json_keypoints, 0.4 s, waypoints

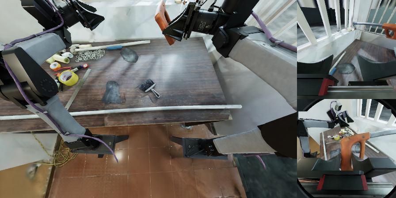R 440 -55 337, 33 94 -4, 93 -33 -16, 37. L 588 268 308, 62 -78 11, -78 -62 3, 87. Camera 65 1 571, 34 2 -94, 4 -100 -1
{"right": {"points": [400.9, -167.8, 341.3, 413.6, -45.0, 341.5, 467.0, -64.0, 332.0]}, "left": {"points": [513.8, 361.5, 295.1, 546.2, 235.1, 309.8, 630.0, 301.5, 307.0]}}

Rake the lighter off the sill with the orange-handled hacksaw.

{"right": {"points": [444.1, -158.1, 370.7, 478.2, -42.6, 367.9, 496.6, -49.9, 364.6]}, "left": {"points": [513.7, 361.8, 295.2, 546.2, 235.4, 309.8, 630.0, 301.8, 306.8]}}
